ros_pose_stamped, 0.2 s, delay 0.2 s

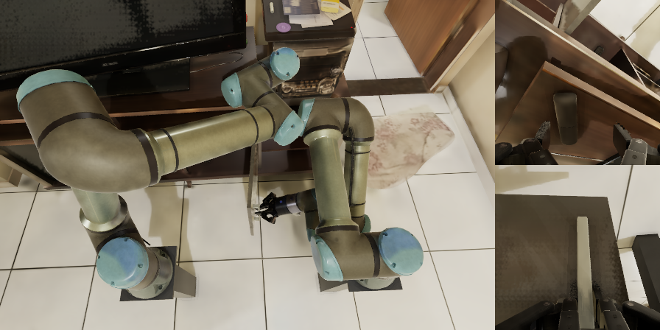R 263 -13 226, 8 75 -66, -99 11 1, 17. L 554 24 650, 47 33 -82, -57 82 0, 71. Camera -129 24 1408, 46 0 -89, -4 -100 -2
right_pose: {position: {x: 0.2626, y: -0.0135, z: 0.2257}, orientation: {x: -0.606, y: 0.679, z: 0.279, w: 0.306}}
right_gripper: {position: 0.0174}
left_pose: {position: {x: 0.5544, y: 0.0241, z: 0.6498}, orientation: {x: -0.286, y: 0.910, z: 0.091, w: 0.286}}
left_gripper: {position: 0.0713}

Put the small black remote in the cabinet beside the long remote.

right_gripper: {position: 0.0000}
left_pose: {position: {x: 0.5821, y: 0.0137, z: 0.6430}, orientation: {x: -0.302, y: 0.905, z: 0.096, w: 0.284}}
left_gripper: {position: 0.0721}
